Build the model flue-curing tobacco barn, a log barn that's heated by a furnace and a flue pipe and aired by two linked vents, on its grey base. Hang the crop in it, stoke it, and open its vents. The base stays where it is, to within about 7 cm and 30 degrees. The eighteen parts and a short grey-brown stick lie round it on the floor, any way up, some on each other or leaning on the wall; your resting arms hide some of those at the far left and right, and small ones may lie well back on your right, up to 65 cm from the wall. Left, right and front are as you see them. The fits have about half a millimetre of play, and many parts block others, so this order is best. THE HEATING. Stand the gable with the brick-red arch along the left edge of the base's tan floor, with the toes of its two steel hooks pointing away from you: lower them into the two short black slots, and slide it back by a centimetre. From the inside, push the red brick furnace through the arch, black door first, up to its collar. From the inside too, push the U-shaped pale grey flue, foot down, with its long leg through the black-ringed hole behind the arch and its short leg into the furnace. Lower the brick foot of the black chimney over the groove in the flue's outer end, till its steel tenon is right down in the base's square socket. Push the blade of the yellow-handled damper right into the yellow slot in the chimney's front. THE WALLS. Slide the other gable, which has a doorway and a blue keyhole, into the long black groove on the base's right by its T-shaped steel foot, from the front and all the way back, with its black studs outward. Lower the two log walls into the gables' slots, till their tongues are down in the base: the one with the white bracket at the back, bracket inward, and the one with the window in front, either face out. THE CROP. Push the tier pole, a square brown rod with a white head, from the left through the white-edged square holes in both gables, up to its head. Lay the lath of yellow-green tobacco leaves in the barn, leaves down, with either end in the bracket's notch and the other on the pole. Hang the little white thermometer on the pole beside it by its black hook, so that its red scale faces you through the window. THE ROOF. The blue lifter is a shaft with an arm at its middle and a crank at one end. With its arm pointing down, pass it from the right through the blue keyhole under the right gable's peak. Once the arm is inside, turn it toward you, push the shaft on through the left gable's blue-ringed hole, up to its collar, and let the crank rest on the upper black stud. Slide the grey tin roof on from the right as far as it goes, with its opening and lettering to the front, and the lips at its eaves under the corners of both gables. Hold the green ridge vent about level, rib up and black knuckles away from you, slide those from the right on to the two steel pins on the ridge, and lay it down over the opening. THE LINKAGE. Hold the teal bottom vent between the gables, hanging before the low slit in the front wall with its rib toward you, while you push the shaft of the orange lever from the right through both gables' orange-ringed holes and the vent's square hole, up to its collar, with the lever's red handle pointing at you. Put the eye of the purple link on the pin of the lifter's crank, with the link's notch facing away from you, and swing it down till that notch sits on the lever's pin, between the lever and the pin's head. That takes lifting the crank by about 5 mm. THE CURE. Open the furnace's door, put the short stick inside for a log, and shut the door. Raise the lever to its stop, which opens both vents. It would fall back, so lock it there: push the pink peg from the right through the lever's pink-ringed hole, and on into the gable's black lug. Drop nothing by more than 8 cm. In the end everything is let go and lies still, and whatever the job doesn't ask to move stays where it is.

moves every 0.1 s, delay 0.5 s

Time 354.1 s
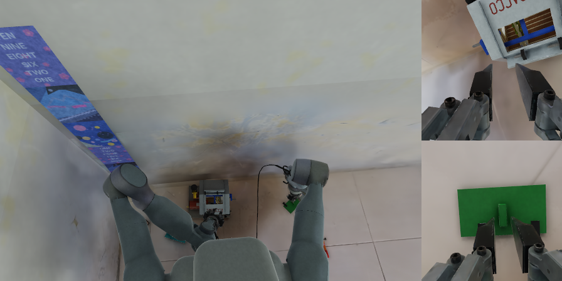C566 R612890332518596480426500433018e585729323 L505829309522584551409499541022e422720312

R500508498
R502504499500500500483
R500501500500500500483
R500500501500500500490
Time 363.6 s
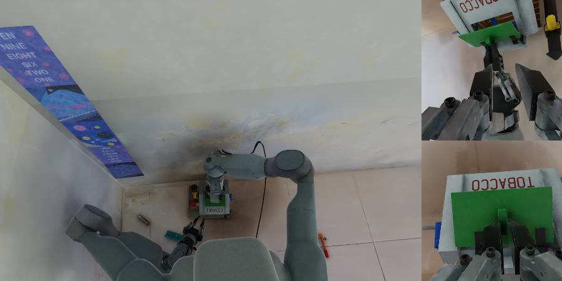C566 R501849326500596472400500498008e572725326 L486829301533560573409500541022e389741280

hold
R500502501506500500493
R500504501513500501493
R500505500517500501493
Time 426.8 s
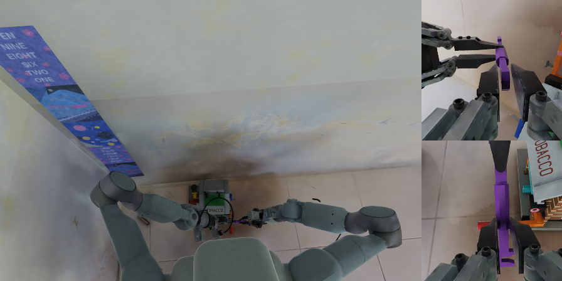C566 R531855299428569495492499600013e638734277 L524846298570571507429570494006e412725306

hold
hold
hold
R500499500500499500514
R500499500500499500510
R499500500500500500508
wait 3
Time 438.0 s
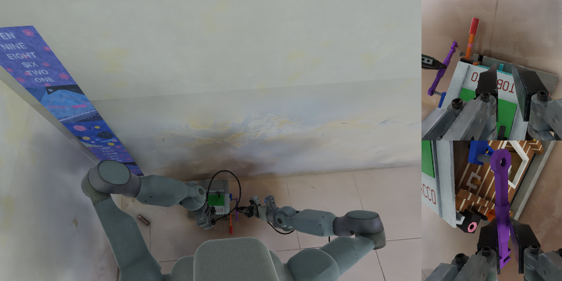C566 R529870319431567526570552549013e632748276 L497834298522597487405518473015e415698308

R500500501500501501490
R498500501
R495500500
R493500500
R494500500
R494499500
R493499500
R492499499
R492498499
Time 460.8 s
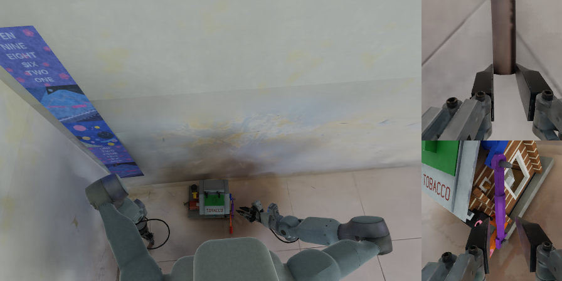C566 R530865317431561538569542559027e635746272 L423882277522591465416536541020e408722304

L511496529504486495490e497500498
L508497525504489496490e498501498
L505498518503493497490e498501499
L503498510501496498490e499500499
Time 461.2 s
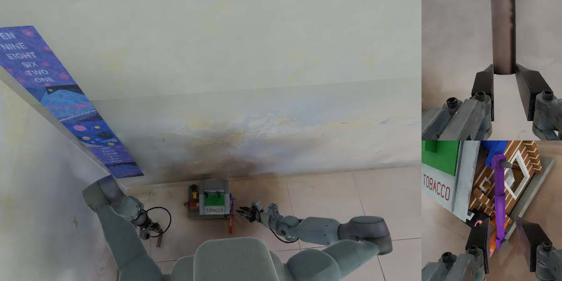C566 R530865317431561538569542559027e635746272 L432881291539590481411542516020e406723303

L502499505e499500500
L502500502
L501500502
hold
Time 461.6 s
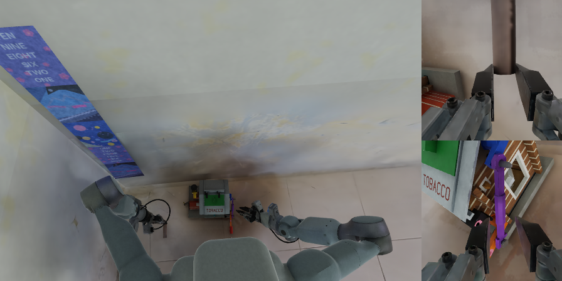C566 R530865317431561538569542559027e635746272 L435879301547588492412547503020e405723302

hold
hold
hold
L503500502501498499490e500501499
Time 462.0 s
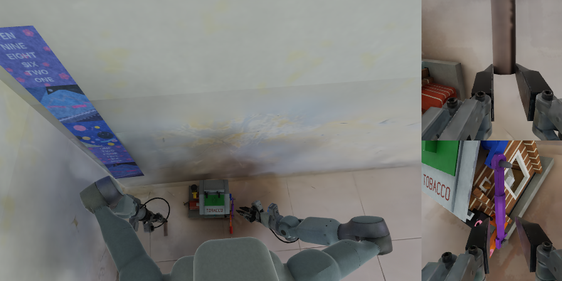C566 R530865317431561538569542559027e635746272 L436879302548588493412548502020e405723302

L510501508503493496490e499505498
L517501515505488492490e498510496
L518501522508483490490e496515494
L513500530511479490490e496518492
L505499532512476490490e496521491
L494498533514476492490e495522490
L481498531515477495490e495522488
L473498526515478497490e495521488
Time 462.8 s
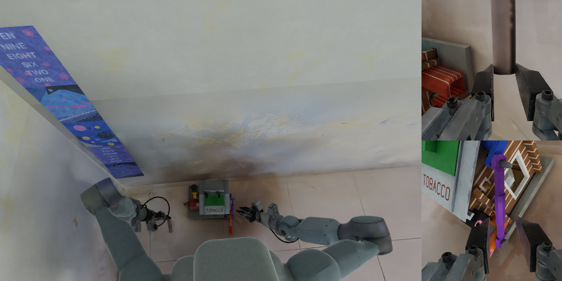C566 R530865317431561538569542559027e635746272 L442879310556582509418557491020e404727300

L468498518513481500490e496519489
L469498510511485502490e497515490
L474498507508489503490e498511492
L484500502505494502490e499507495
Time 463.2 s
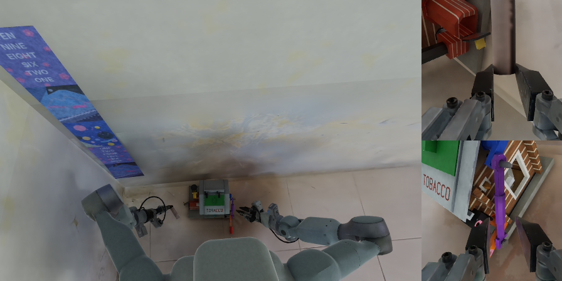C566 R530865317431561538569542559027e635746272 L440877326556569546432570478020e402735296

L495499501e500503498
hold
hold
hold
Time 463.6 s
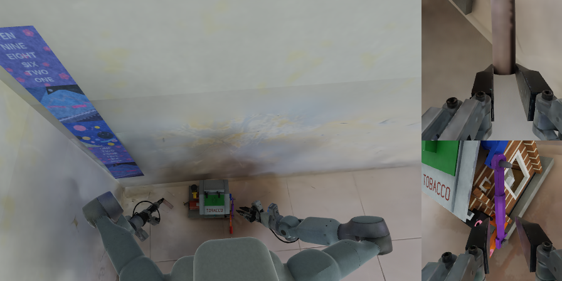C566 R530865317431561538569542559027e635746272 L427876332541560569437573474020e401741293

hold
L507503499499497496490e501505498
L524510493497489487490e502519491
L540519485496480478490e504535482
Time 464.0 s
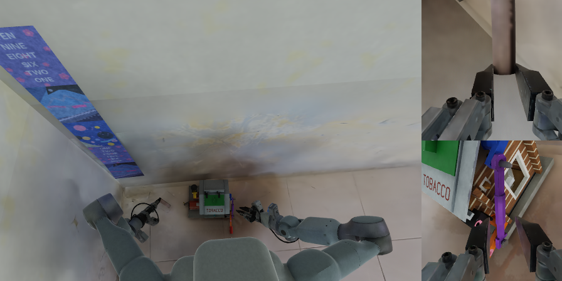C566 R530865317431561538569542559027e635746272 L426876332539559571437573474020e401744291

L546523478495473472490e506545474
L538523475495470472490e507545470
L524519477495473477490e505537471
L513512483497482486490e503523479
L504504493499492495490e501510491
L502501499
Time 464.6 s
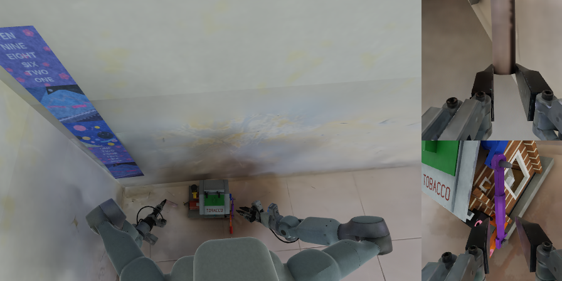C566 R530865317431561538569542559027e635746272 L438881328534552579469585457020e401753285

hold
hold
hold
hold
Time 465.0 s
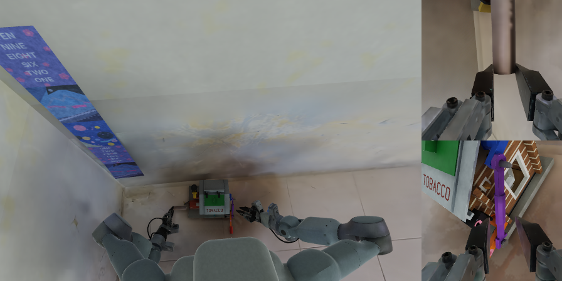C566 R530865317431561538569542559027e635746272 L444887322523549584501586449020e403764277

L501500500
L501500505
L500500510
L499499514
L498499514
L499499514e498498499
L499499515e498499499
L500499507
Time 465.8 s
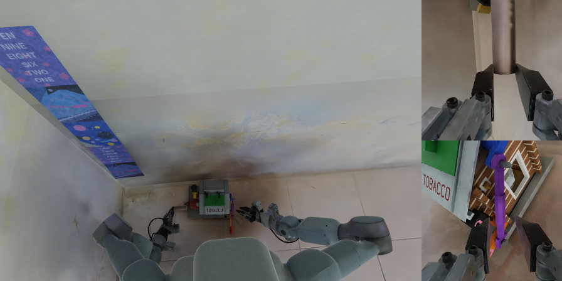C566 R530865317431561538569542559027e635746272 L445887323523550584501586449020e403764277

L504500498
L508499494
L510500493
L506501494
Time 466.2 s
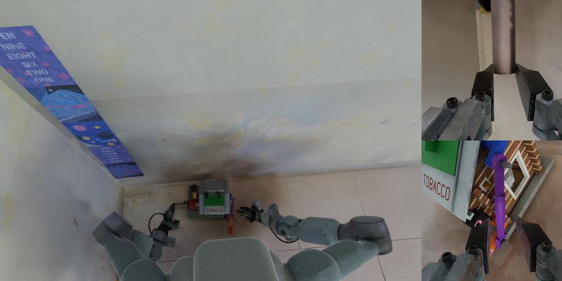C566 R530865317431561538569542559027e635746272 L445887328523550584501586449020e403764278

L505501497
L506501498
L506500499
L506500499
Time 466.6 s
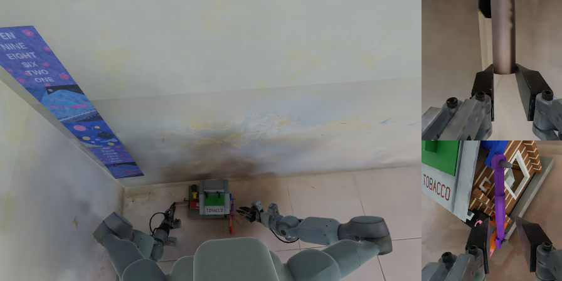C566 R530865317431561538569542559027e635746272 L447886328522549584501586449020e404764278

L506500499
L506500499
L503501499
hold
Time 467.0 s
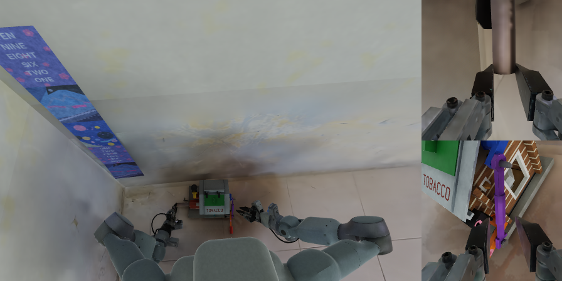C566 R530865317431561538569542559027e635746272 L449886327523549584501586449020e404765278

Le497501495
Le497501495
L497501498
L499500499
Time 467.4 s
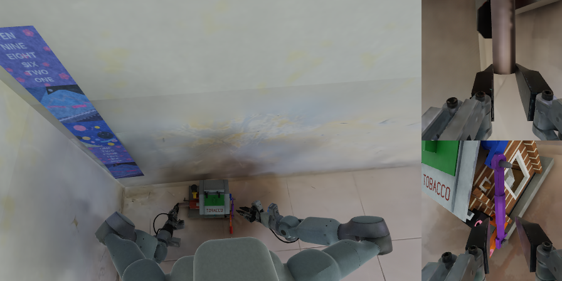C566 R530865317431561538569542559027e635746272 L451886327522549584501586449020e405765278

hold
hold
hold
hold
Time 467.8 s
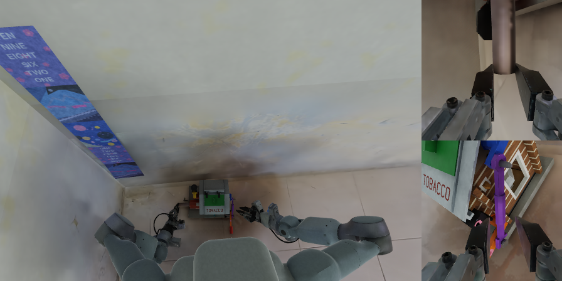C566 R530865317431561538569542559027e635746272 L451887327522549584501586449020e404765278

hold
L509501500
L517501500
L515501500
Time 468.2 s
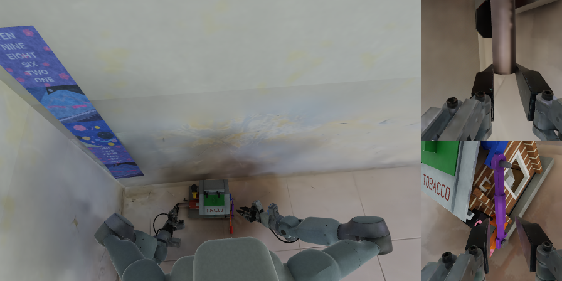C566 R530865317431561538569542559027e635746272 L451887327522549584501586449020e405765277

L512501500
L510501500
L514500501
L508500501
L507501500
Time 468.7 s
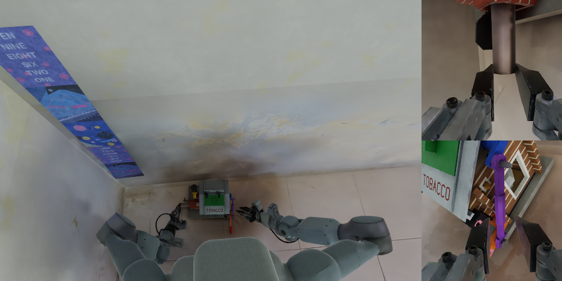C566 R530865317431561538569542559027e635746272 L455887327523549584501586449020e406766278

L507501500
L509500501
L508500501
L508501500
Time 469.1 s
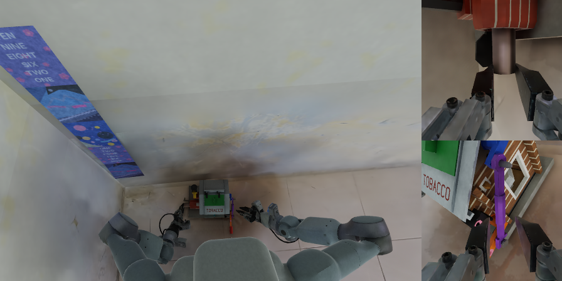C566 R530865317431561538569542559027e635746272 L459887327523549584501586449020e408768278

L507501500
L503500501
hold
hold
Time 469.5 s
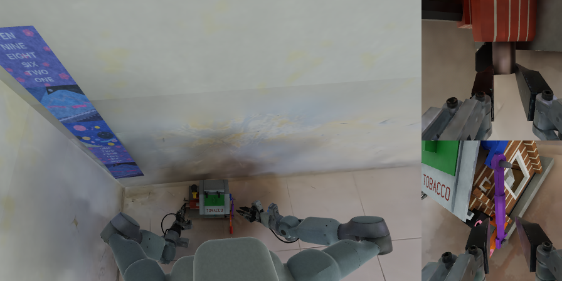C566 R530865317431561538569542559027e635746272 L462887327522549584501586449020e409768278

hold
L500500501500500500514
L500500501500500500508
L500500501500500500506
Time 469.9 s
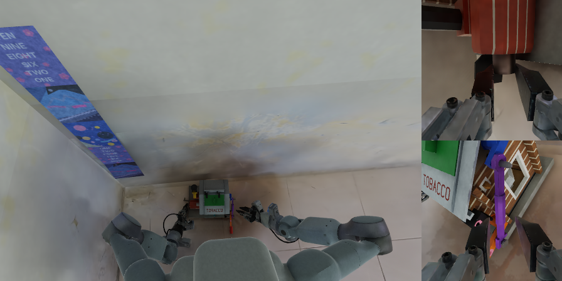C566 R530865317431561538569542559027e635746272 L463887327523549584501586449020e410769279

hold
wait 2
L496500500
L493501500
L491501500
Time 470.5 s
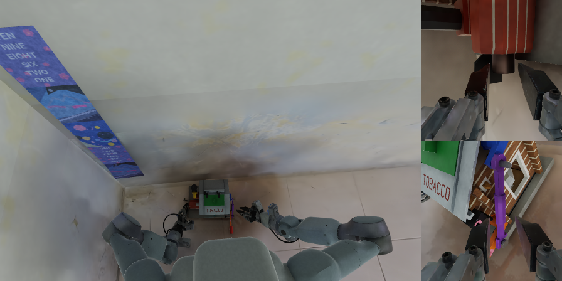C566 R530865317431561538569542559027e635746272 L463887327523549584501586449027e410769279

L491501499
L492501499
L491501499
L494501499
L497501499500501500473
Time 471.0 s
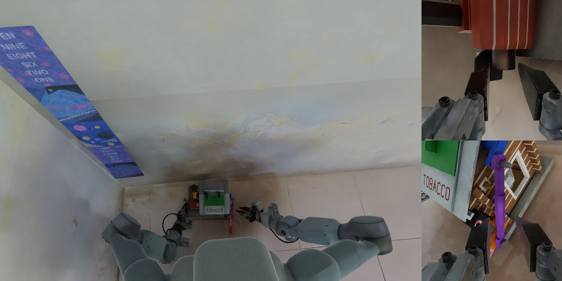C566 R530865317431561538569542559027e635746272 L461888327522549584501586449027e409769278

L499500499500501500473
L499500499500500501484
hold
hold
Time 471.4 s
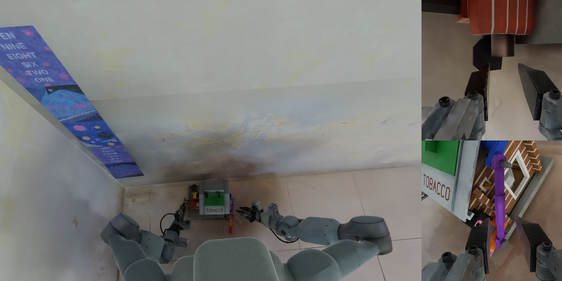C566 R530865317431561538569542559027e635746272 L459888327522549584501586449027e408768278

hold
hold
hold
hold
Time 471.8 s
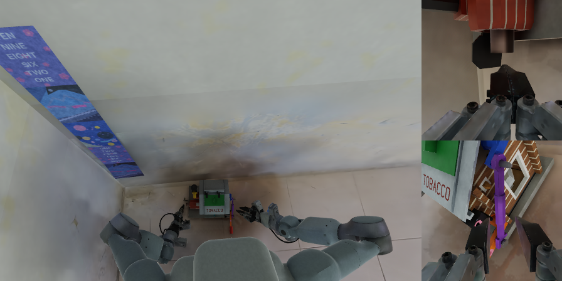C566 R530865317431561538569542559027e635746272 L459888327523549584501586449000e408768278

hold
L504500500
L509500500
L512500500
L512500499
L509501499
L509501499
L509501499
L509501499
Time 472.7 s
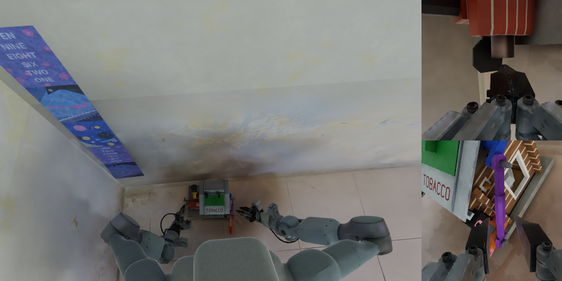C566 R530865317431561538569542559027e635746272 L461888327522549584501586449000e409769278

L506501499
L503500499
hold
hold
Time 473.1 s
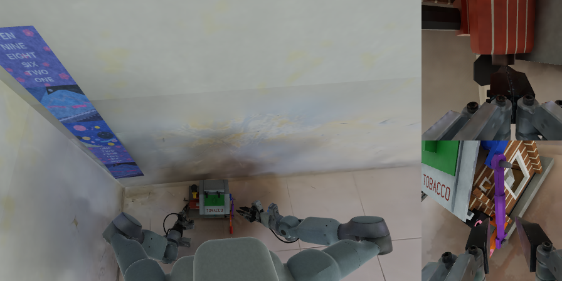C566 R530865317431561538569542559027e635746272 L464888327522549584500586449000e410769279

hold
hold
R512502490501495499509 L497496501498502500500
R523504481502491497509 L493491503496504500500
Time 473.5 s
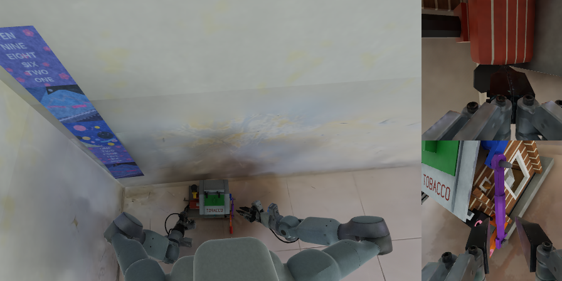C566 R530865317431561538569542559027e636745271 L465888327522549584501586449000e410769279

R533508478503490495507 L489487506495505501500
R520505486502493497500 L494491504496504501500
R521505486501493497500 L500488505495505501500
R524504481503490497500 L502484505492507501500
R532507478503490495500 L500477511492508502500
R521505485501494497500 L500484507495506501500
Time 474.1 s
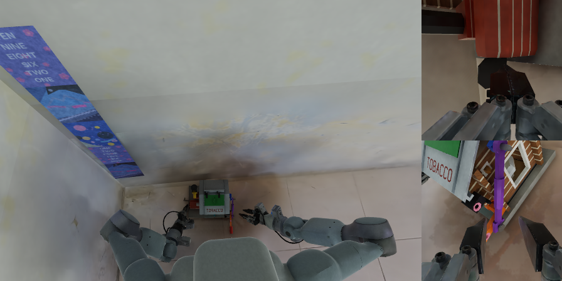C566 R537866311429562532563538567035e638743270 L463886328525554580498583445000e407764282

R520504486502493497500 L501488506494506501500
R524504481503490497500 L500491504491507502500
R532507477502490496500 L500484512492508502500
R521505486501494497500 L500489508495506501500
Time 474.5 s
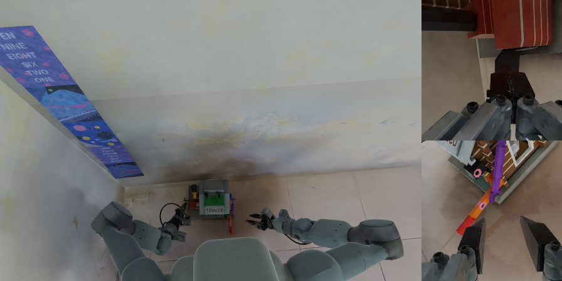C566 R546868303428564525556533576036e640739267 L462880330531562572491577437000e403752287

R520504486502493497500 L499494507495505501500
R524504481503490496500 L499500504491507502500
R533507477503490495500 L500497510492509502500
R520504485502493497500 L498496510496506501500
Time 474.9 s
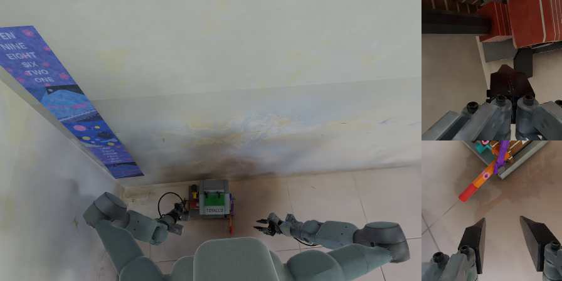C566 R555869296428567518547528584036e642735265 L463876332536571561483569430000e401741293

R520504485501493497500 L496502508495505502500
R524504480502490497500 L498508506492507503500
R532506477503490496500 L499507513492509502500
R521505485502494497500 L497504511495505502500
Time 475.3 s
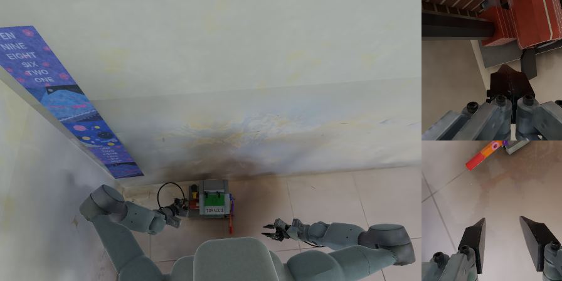C566 R565871289429570512537522590036e643733263 L464875334540577549475561425000e402732297

R521505484501494497500 L494506510495505503500
R525505480502490496500 L497510506492508502500
R532506476503489495500 L496510514492508502500
R520504485502494497500 L495507512496505502500
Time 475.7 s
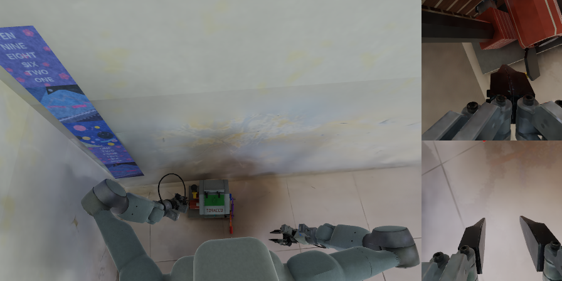C566 R574873281431572505525517595036e644731262 L464877335543583536467552421000e405728301

R520504485501494497500 L496503508
R525505480502490497500 L498502499
R532506476503490496500 L499502497
R521504484502494497500 L499501498
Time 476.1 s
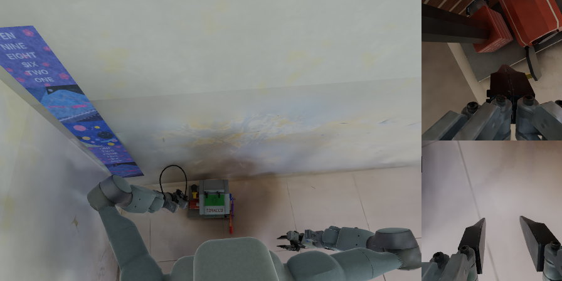C566 R583875274434575499513513598036e645729260 L464880338544587523458542420000e409728304

R520504484501494497500 L499501498
R524505481503490496500
R532506475503489495500
R520503483501494497500
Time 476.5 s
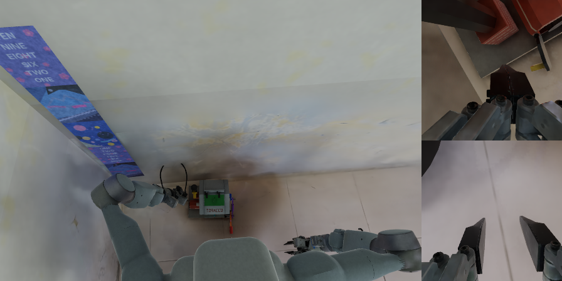C566 R592876267438578494501509600036e645727259 L463880340543587523457542420000e411728305

R520503484501494497500
R525504481503490497500
R531505475503490496500
R521504483501494497500
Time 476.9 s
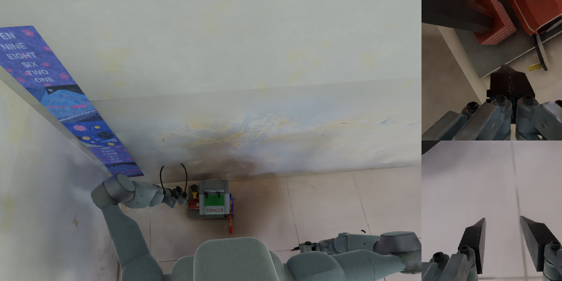C566 R602878259443582489488506599036e646726257 L463881340543587522456542420000e411728305

R520503483501493497500
R525504481503490496500
R531505475502490496500
R520503482501494497500
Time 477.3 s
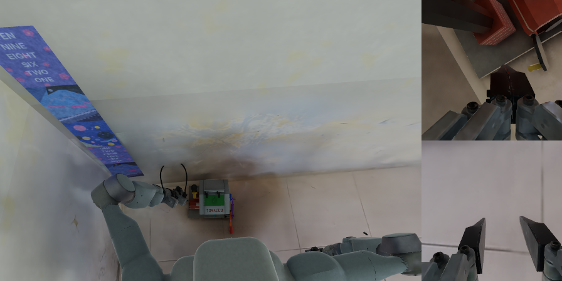C566 R611880252448584485476502597036e646725256 L463881340543587522456542420000e411728305

R520504483501494497500
R524504480503490497500
R529505476502490496500
R520503483501494497500
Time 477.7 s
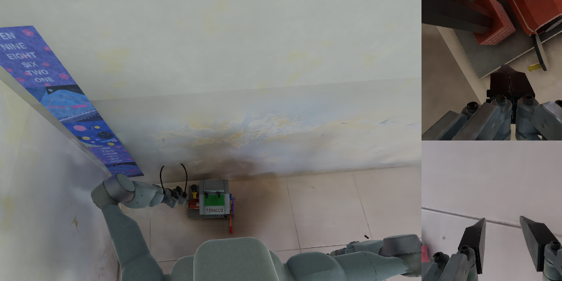C566 R620882245454587482464501593036e646725256 L463881340543587522456542420000e411728305

R516502486501495497500
R515502487502494498500
R515502486501495498500
R514502488500496498500
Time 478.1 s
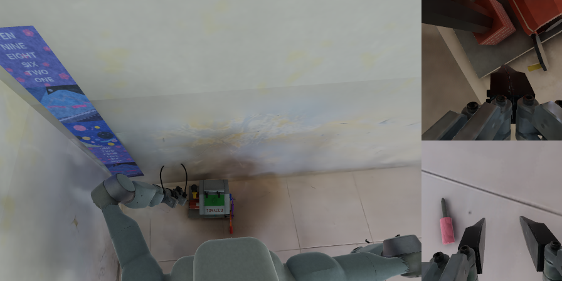C566 R629884238461590480453500588036e646725255 L463881340543587522456542420000e411728305

R509502492501496499500
R508501494501497499500
R507501493
R507501493500498499500
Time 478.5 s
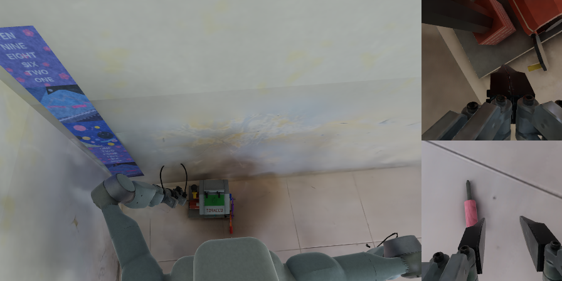C566 R635885233465591479446499584036e646725255 L463881340543587522456542420000e411728305

R507501493500497499500
R506501494501497499500
R504500496
R501499496
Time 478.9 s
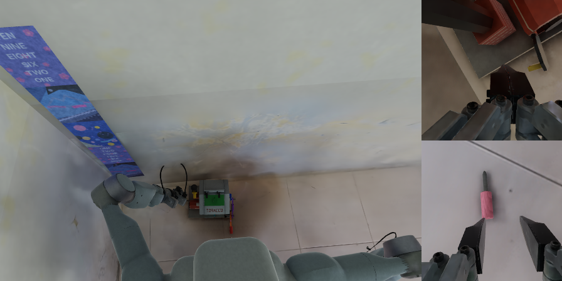C566 R638885231467592478443499582036e646726255 L463881340543587522456542420000e411728305

R500500498
hold
hold
hold
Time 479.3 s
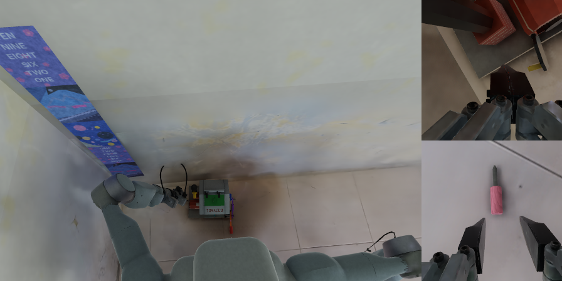C566 R641886229469593478440499580036e646726255 L463881340543587522456542420000e411728305

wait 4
L500507500
L500513500
L499515499
L498514499
L494508496
L491503492
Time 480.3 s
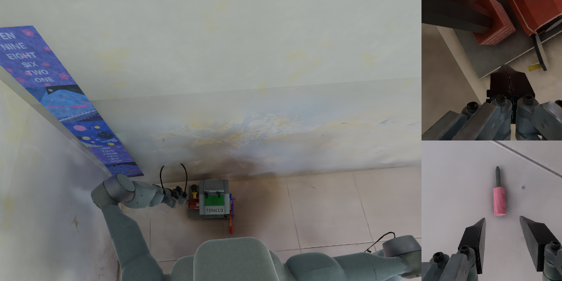C566 R641886228469593478440499580036e646726255 L463882340543587522456542420000e412729305

L490500489
L492500485
L495500484
L498499483
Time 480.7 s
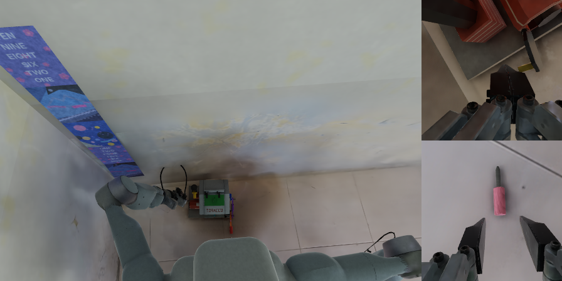C566 R641886228469593478440499580036e646726255 L462887339543587522456542421000e412733304

L502499483
L505499483
L506499489
L507498492
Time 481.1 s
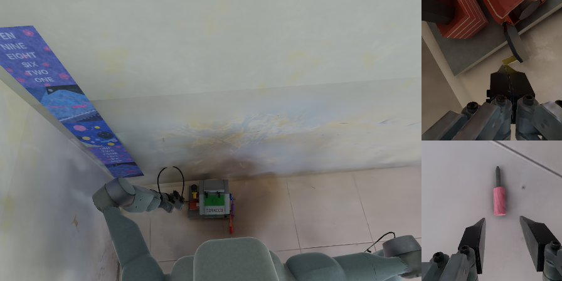C566 R641886228469593478440499580036e646726255 L458887334543587522456542421000e410733303

L507498493
L508498493
L506498495
L506499496
